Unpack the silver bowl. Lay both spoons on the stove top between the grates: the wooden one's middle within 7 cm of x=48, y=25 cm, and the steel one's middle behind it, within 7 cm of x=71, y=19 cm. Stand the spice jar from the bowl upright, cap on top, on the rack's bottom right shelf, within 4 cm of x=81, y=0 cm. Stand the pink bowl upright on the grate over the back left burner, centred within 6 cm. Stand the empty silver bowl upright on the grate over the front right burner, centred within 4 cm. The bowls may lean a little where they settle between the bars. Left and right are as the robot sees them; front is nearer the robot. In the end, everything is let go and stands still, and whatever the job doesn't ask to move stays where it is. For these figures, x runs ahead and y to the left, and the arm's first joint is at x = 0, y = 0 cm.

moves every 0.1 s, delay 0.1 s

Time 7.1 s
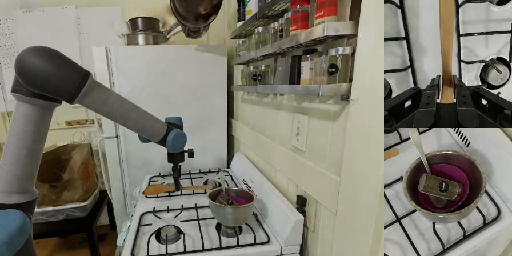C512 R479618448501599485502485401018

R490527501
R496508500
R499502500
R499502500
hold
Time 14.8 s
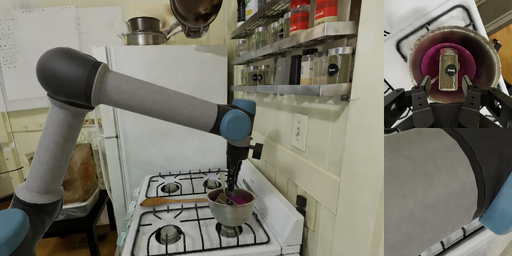C512 R534591413485599504462497408051

R504505498500500507500
R504505499500500506500
R503505499500500506500
R503506499500499506500
R503505498501499506500
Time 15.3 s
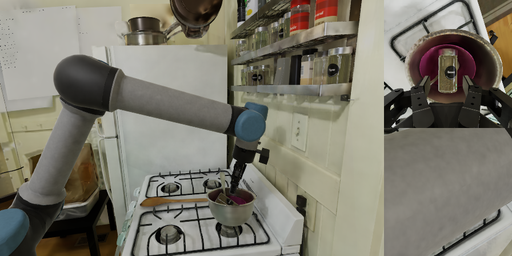C512 R535593412475597503463493407051

R503504499501499505500
R503504499501500505500
R503504499500500504500
R503504499500500504500
R502503499
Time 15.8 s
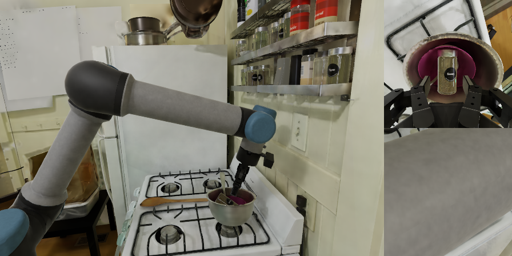C512 R536595412468595503464491407051

R502503499500500503500
R502503499
R502503499500500503500
R502503499500500503500
R502503499500500504500
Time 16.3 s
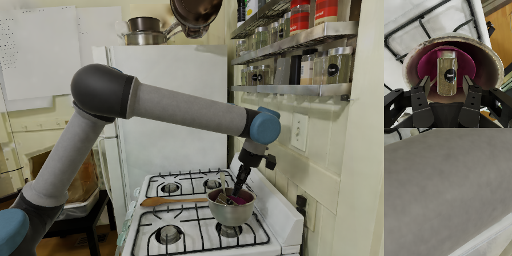C512 R537595412465593503465490407051

R502504499500500504500
R502504499501500504500
R502504499501500503500
R502503499500500503500
R502503499
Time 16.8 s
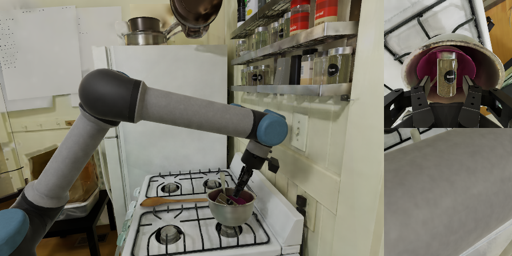C512 R537596412460592503466488407051

R502502500
hold
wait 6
R494514501501500501500
R482539502501502501500
R475550502
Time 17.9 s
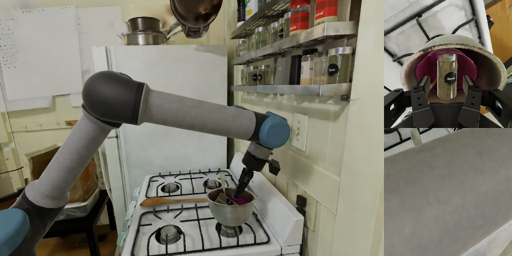C512 R536602412458591504466488407051

R483533501
R494508500
R500498500
hold
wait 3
R500498500500500501460
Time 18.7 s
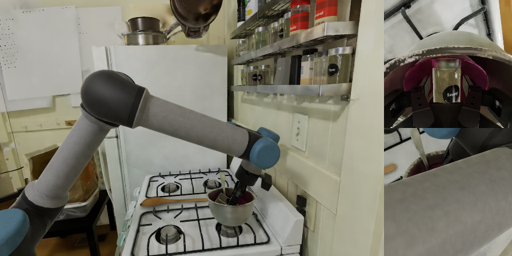C512 R531610412458591504464488407051

R500498500500500501460
R500497500500500500460
R500499500500500500461
R500487500499500495461
R501475500498499490461
